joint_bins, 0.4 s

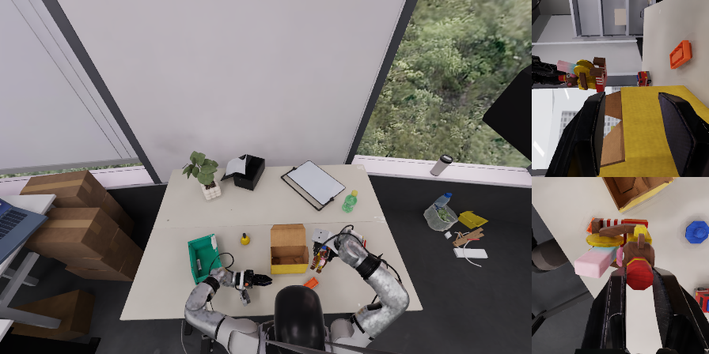R joints -146 -69 109 -3 61 68 72, 267 -137 239, 11 19 -98, 91 -40 3, 17. L joints -46 72 -61 6 63 -57 55, 203 73 111, 0 -100 -2, -1 2 -100, 38. Camera -57 70 1039, 65 3 -76, 3 -100 -1

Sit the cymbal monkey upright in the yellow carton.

135 154 115 153 127 99 138 0 128 128 128 128 128 128 128 112
